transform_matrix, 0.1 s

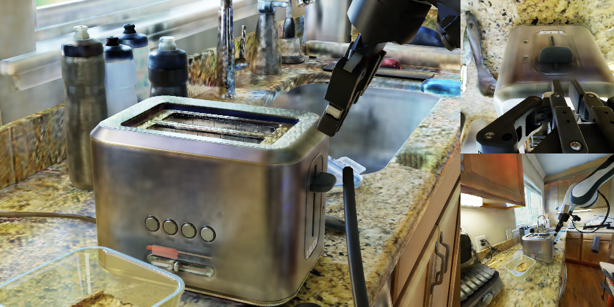R 458 -88 213, 38 6 -92, -12 99 2, 16. Camera 153 630 444, 49 -80 -33, -85 -52 0
matrix: -0.916 -0.125 0.381 0.458 -0.109 0.992 0.063 -0.088 -0.386 0.017 -0.922 0.213; gripper: 0.016

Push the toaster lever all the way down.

matrix: -0.901 -0.160 0.404 0.450 -0.146 0.987 0.065 -0.089 -0.409 -0.001 -0.912 0.169
